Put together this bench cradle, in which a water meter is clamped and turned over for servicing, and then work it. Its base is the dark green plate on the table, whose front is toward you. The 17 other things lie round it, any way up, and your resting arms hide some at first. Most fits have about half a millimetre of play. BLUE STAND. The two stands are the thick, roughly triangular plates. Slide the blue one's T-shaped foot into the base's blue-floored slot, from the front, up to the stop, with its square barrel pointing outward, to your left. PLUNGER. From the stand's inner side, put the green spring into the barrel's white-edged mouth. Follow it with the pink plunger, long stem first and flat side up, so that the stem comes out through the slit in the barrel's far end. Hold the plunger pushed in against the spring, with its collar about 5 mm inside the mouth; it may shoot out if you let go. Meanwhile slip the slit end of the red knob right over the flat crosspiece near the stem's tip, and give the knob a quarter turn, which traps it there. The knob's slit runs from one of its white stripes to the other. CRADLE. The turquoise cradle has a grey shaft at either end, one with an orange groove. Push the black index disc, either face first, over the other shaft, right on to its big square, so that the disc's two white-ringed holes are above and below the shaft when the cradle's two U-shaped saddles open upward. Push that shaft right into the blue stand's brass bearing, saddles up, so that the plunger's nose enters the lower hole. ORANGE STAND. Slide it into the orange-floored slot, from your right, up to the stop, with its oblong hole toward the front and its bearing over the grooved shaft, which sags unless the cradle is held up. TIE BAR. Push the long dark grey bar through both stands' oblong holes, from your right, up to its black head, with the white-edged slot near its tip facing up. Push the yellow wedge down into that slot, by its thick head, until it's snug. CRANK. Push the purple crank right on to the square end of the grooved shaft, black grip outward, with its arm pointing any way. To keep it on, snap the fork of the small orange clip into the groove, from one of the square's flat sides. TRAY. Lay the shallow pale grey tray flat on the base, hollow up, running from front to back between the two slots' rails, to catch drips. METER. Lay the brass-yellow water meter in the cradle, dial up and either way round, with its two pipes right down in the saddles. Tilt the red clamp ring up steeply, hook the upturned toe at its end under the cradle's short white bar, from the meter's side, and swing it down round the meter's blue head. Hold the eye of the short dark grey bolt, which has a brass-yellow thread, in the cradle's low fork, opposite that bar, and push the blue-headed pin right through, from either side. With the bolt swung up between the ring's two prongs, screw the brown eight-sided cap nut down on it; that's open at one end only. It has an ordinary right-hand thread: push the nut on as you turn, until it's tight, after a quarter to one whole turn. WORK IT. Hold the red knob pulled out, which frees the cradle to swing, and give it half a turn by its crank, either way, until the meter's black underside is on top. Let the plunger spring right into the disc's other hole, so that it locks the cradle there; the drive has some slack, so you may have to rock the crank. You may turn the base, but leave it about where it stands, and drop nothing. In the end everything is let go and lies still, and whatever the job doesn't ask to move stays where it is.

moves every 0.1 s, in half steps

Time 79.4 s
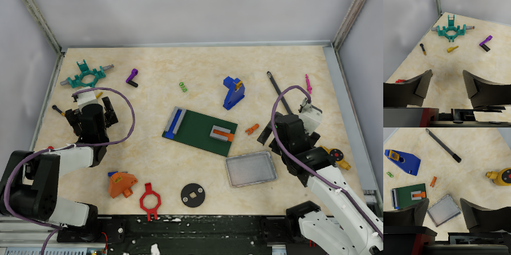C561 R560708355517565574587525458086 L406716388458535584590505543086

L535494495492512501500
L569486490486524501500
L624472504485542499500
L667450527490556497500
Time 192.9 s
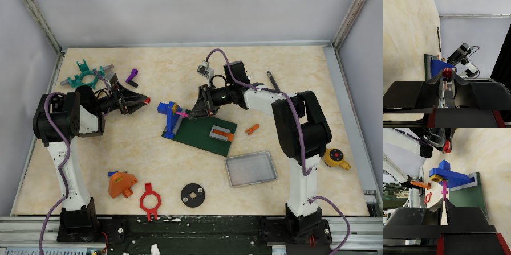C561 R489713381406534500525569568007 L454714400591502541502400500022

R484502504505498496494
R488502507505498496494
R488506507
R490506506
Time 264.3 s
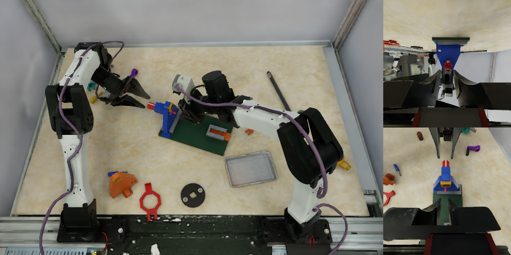C561 R482710381419550530533496594018 L453713392568568471536503593035

R499496503 L501496502
L501496502
L501496502
L501496502
R541492489487516490500 L493486494533526509500
R583486476473530480500 L486478486564550516500
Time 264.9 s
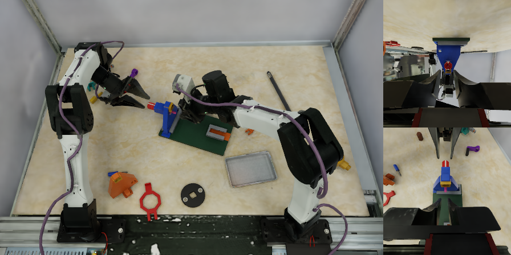C561 R484709381420551531534497594018 L453713392566570472539500592035

R637474471461554472510 L492478479589578526500
R674474467455572466510 L504480477600596532500
R693486462449582462533 L520498486607602538492
R698506453445586459526 L524520495610600539492
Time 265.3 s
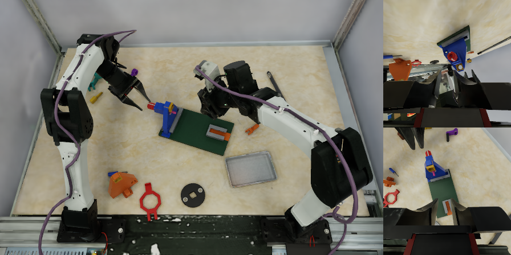C561 R506698380436562546561504579043 L454708386545587483573474563030

R696516448445586457540 L520536503610594539485
R693508445447586458527 L517534517614590540491
R678492450456580463528 L523528532620586539485
R664482454464576467512 L530522540623584540491
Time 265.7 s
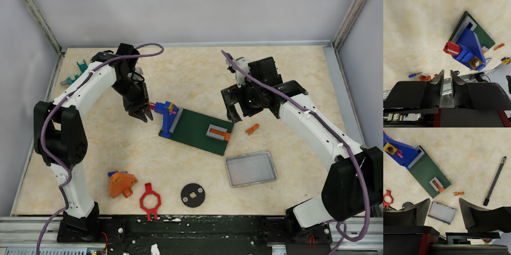C561 R532697376466579551587505549083 L458713377526596507595473512014

R627484464475558473506 L538520543625578540488
R594488472481542479500 L541516546627572539494
R558496478486526486500 L546518542625564535492
R534498483489516489500 L551514538622556532500
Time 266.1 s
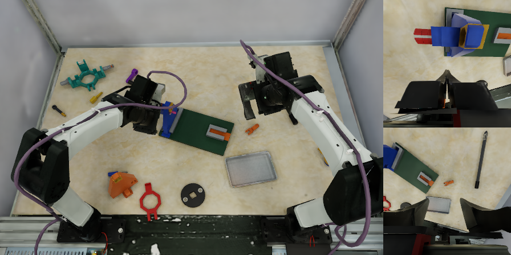C561 R544695373481584551595502531086 L462721370520589542594496466000

R520500486493510492500 L546532529596546525500
R515498488493508492500 L540548519570536520500
R513496489495506493500 L535524546549520509500
R513496489495506493500 L537500567535508502500
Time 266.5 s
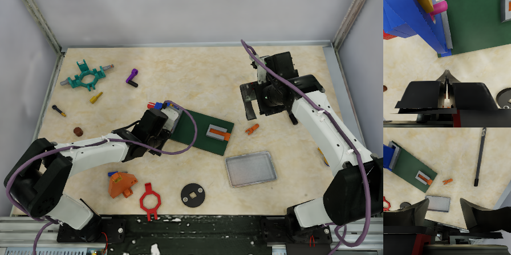C561 R545695373483585550596501529086 L465731366520579558584516449000

R510498492496504495500 L539482584528502495500
R506500493497504497500 L539476584523500493500
R503500497 L538468582522500491500
L534466577522498491500
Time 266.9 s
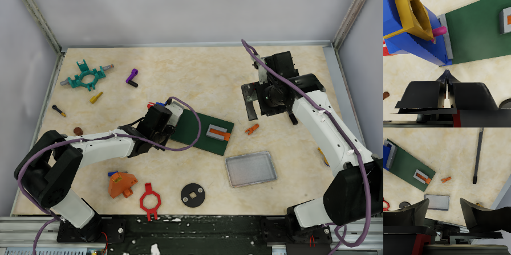C561 R547694372486586549596500527086 L468731372520576561584518449000

L530468566522500491500
L529470558521500492500
L525472553521500492500
L525472553521498492500
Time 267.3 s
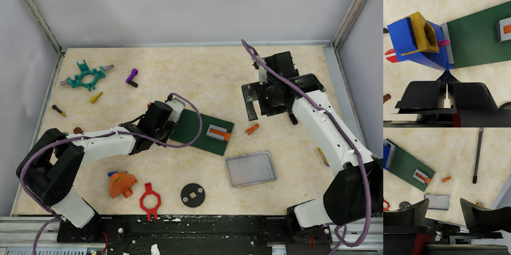C561 R547694371486586549596500527086 L469729375521574563584518450000

L521474550519498493500
L521476548519500493500
L520476546517500494500
L519478544518500495500
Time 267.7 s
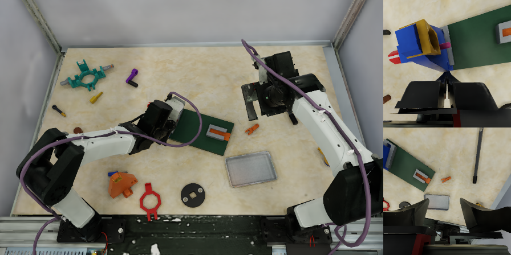C561 R547694371486586549596500527086 L469729376522574564585518450000

L520478541518500495500
L520478541517500494500
L520478540515498494500
L517478532515498494500
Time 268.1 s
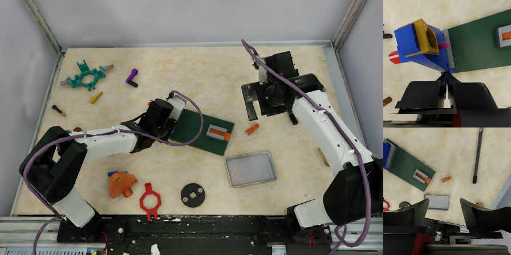C561 R547694371486586549596500527086 L471728378522572566584520450000

L512480525511498496500
L508486514509500495500
L508486514507500495500
L507486512507500495500
L494500485500498500500
L479514457493498503500
L460482453489494504500
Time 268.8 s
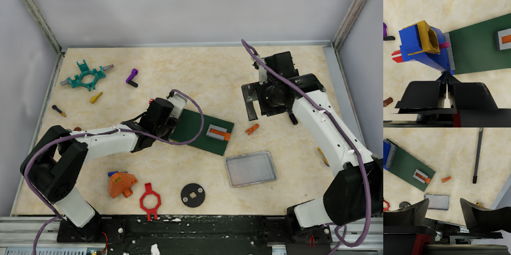C561 R547694371486586549596500527086 L470728379522571567585521451000

L441450454485490506500
L422412487486480501500
L407392521486470497500
L394398558486462492514
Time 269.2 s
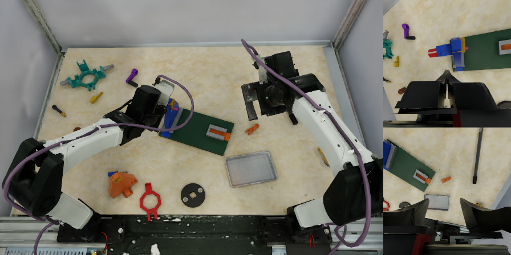C561 R547694372486586549596500527086 L461711384516568571590520461000

L389420567484458491510
L384452566479458491528
L386476570479458489518
L383502575476458488533
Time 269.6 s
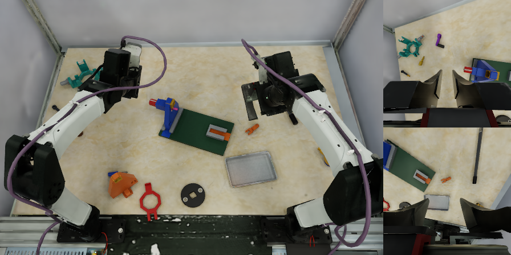C561 R547694372486586549596500527086 L441695403501565576598516485030

L380512577477458485520
L378520579480458482533
L378524579484458481520
L380540577486458482532
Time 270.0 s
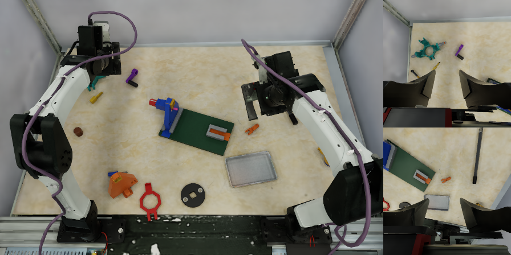C561 R547694372486586549596500527086 L418694422485566574599511509068

L381550576488458481519
L384568573488460481515
L384578573490460480500
L397590566491466482500
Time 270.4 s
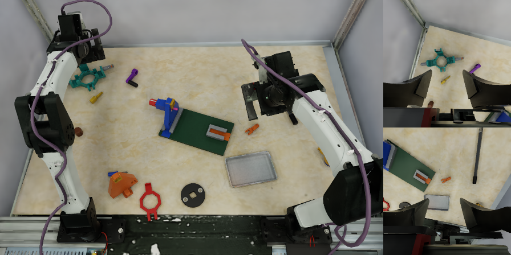C561 R547694372486586549596500527086 L396701438474566571595506530085

L407598560492470484500
L439598536490480487500
L466590522489486489500
L493562503490492491500
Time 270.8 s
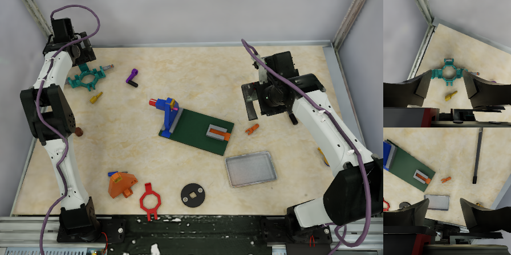C561 R547694372486586549596500527086 L383715445468569565591504540085

L504528499495496491500
L511506496497496493500
L512500493499498492500
L514502492497498493500
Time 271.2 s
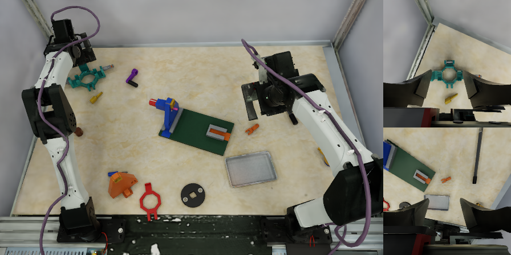C561 R547694372486586549596500527086 L382717447468569565591503541085

L513508490495498493500
L515508490495498493500
L511508489495500493500
L506508489494500496500
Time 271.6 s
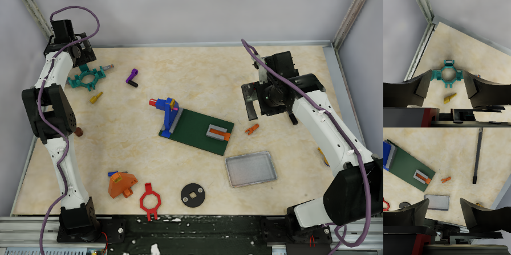C561 R547694372486586549596500527086 L383717446468570564590502543085

L507506491
L504502494
L504500499
L503498501
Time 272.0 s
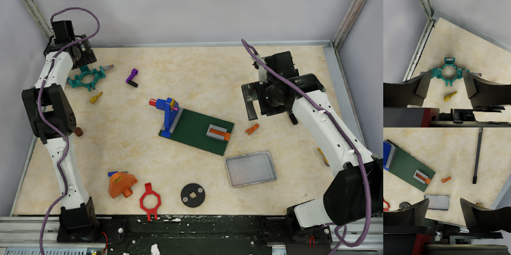C561 R547694372486586549596500527086 L383718445469572562590502543085

L501496504
L501494504
L501494504
hold
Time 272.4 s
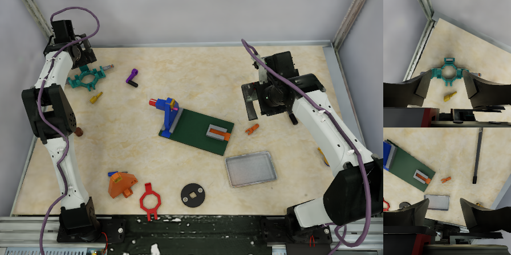C561 R547694372486586549596500527086 L383718445469571563590502543085

hold
hold
hold
L500526511502502499475
L500546522502502499475
